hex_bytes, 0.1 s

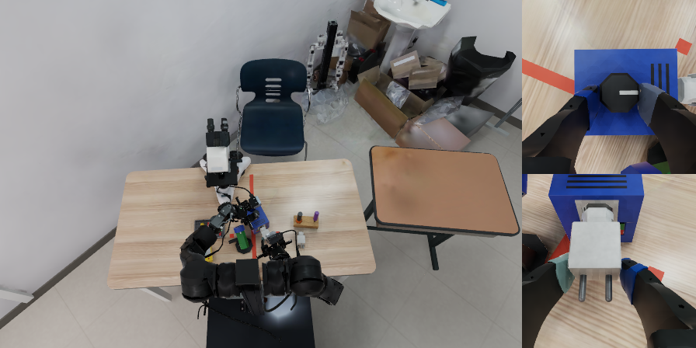R 3 1322 442, -38 50 78, 90 0 44, 36. L -48 1285 542, 56 78 27, 44 0 -90, 30. Camera 1380, -2 86 50, 100 2 0

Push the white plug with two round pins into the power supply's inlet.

7F37F081B80B8027FCFFF800800800800800800FFF
